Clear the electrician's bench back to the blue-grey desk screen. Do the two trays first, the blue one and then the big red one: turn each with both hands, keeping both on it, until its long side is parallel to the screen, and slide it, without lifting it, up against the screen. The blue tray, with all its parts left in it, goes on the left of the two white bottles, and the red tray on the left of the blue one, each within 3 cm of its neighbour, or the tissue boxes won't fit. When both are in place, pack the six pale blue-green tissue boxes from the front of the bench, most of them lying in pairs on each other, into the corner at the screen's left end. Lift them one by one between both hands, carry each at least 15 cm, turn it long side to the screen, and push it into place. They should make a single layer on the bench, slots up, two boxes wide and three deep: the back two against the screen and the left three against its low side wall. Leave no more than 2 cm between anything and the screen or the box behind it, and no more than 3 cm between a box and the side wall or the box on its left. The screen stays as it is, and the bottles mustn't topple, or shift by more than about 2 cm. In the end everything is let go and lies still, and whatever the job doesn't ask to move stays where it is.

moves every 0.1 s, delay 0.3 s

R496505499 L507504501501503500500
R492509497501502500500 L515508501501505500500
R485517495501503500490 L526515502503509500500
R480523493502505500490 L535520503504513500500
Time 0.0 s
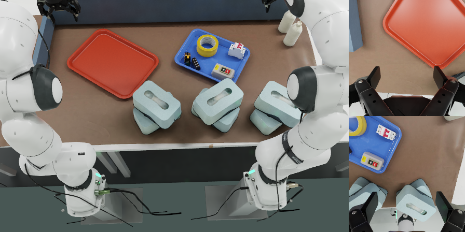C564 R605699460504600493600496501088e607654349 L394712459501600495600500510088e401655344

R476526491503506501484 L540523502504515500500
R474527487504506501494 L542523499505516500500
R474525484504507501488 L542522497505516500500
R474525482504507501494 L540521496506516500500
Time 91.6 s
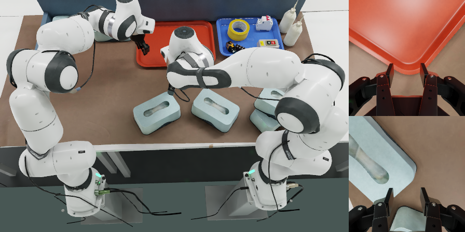C564 R505766410489599495526507596045e591654337 L467773471508599506555501417045e407667369

R557500484504505493500 L522486455498523503500
R557501483503505493500 L523488455498523503500
R557501482503505493500 L523489456498523503500
R557501481503505493500 L523492456499523503500
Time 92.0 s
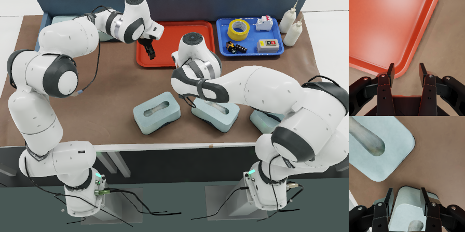C564 R518766405496600497533505594045e588655320 L477769462508600504534501406045e409665365

R557500481502505494500 L523495456499522503500
R557500481502505494500 L523497456499522503500
R557500481502504494500 L522498456499523503500
R556500480502504494500 L522499457499523503500
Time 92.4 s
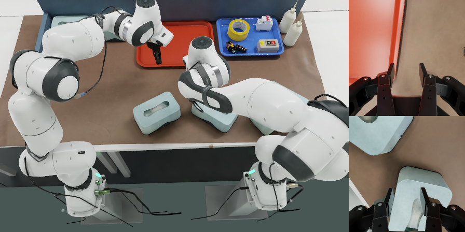C564 R529766401500600496539504592045e588656309 L486767454507600502515501401045e411664363

R556501479502504495500 L521499458500523504500
R555501479502505495500e508520452 L521499459500523504500
R555501479502505495500e509521453 L521499460501524504500
R555501479501505495500 L521500462501524504500
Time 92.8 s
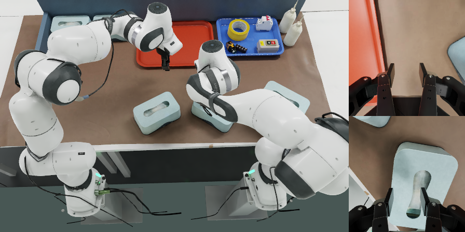C564 R543765394506600493545503589045e590659298 L499766442507600499490500401045e414663361

R554501480501505495500 L519501465502523504500
R545501486502503495500 L511502473501517504500
R542501488503502495500 L509503477501515504500
R539501490503501495500 L507504481501514504500
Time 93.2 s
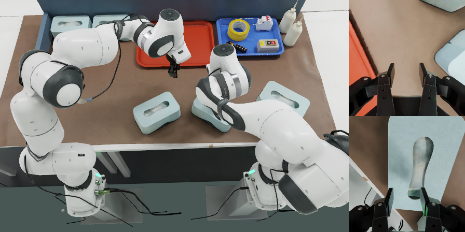C564 R554765389508599491551504586045e593662291 L508766433506600498470500404045e416663360

R538501490502501495500 L507504482500513503500
R536501492502500495500 L507504483500512503500
R532501494502499496500 L504504487499509503500
R530501496503499496500 L503505489499508503500
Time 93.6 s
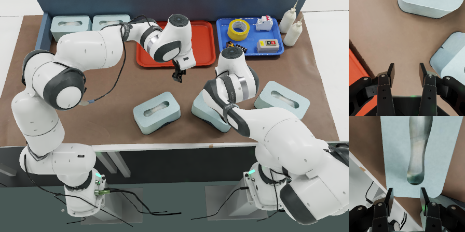C564 R561765385510599489555504584045e594665285 L513765427505600499457501410045e418663359

R529501496503499496500 L503504490499508502500
R529501496502499495500 L504503491499508502500
R530501496502499495500 L505503491499508502500
R530501496502499495500 L505502491500507502500
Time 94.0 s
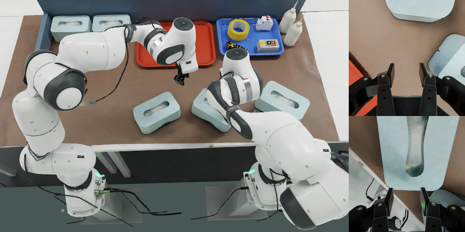C564 R565765383510599488557504582045e594667282 L516766424503600499450501413045e419663359

R528501497503498495500 L504502492499506502500
R526500498503498495500 L502502494499505502500
R524500499503498495500 L500502496499504502500
R522500500503497496500 L499502498499503502500
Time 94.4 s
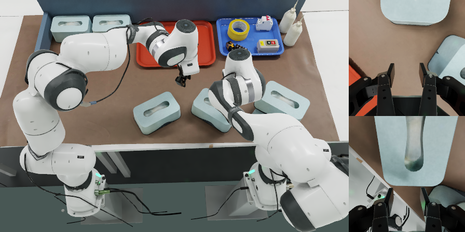C564 R567765382511599487558504581045e595668280 L517766422503600500446502416045e419663359

R521501500503497496500 L498502498499503502500
R521501500503497496500 L498502498499503502500
R518501500502498497500 L499501498
R512500500502499498500
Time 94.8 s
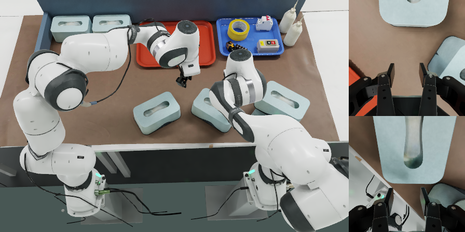C564 R568765382511599488558504581045e595669279 L518766421503600500445501417045e420664359

R506500501
R502500501
hold
hold
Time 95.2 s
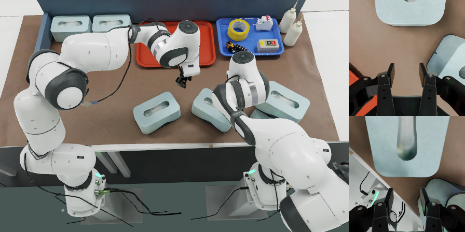C564 R573766382514598490557501582045e595671277 L518766421501600499443500418045e420664360

R498500501
R498500501
R498500501
R498500501
R498500501
R498500501
R498500501
R498500501
R498500501
R498500501
R498500501
R498501501
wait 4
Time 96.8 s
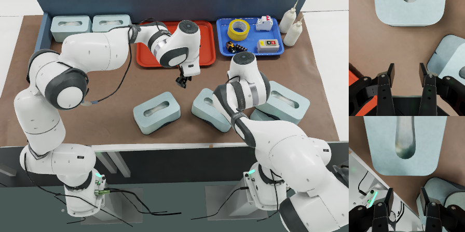C564 R573765382515598491556500583045e595672276 L518766421501600499443500418045e420664360

hold
hold
hold
hold
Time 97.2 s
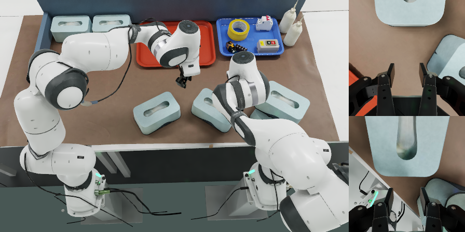C564 R573766382514598489556501583045e595671277 L518766421501600499443500418045e420664360

R505500498501501499504 L502501498498500497505
R509502494 L505503495495500494505
R512509491501501500507 L507511494494500491507
R515516488 L508519493492500489500
R514527489 L505533494494500491500
R510535492 L503544494495499493500
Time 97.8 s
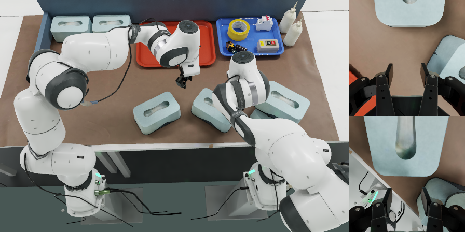C564 R574766382515598489556501583049e595671277 L519766420503600497442500418050e419664361

R502537496504499503500 L505544493496499495500
R493537498504499505500 L505541494497499496500
R483530502506499509500 L507529496
R477524506507500513500 L509519496
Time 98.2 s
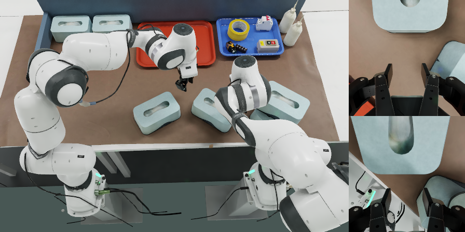C564 R578773381517598489557499582052e595671277 L520775419509599493442500418052e419666363

R474517508507500514500 L511511494
R474513509508499514500 L512506494
R476508508506499513500e506501497 L513504494
R479504506505499511500e504502496 L514503494500498498500
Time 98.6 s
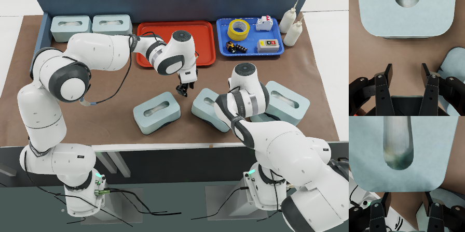C564 R574779383511599495557498582052e595670278 L521781417511599491441499419052e419668367

R482501504504499508500 L515503495499498497500
R484499505504499507500 L517502495499497496500
R480495507505499508500 L522501490498498495500
R477492510506499508500 L527499486497498494500
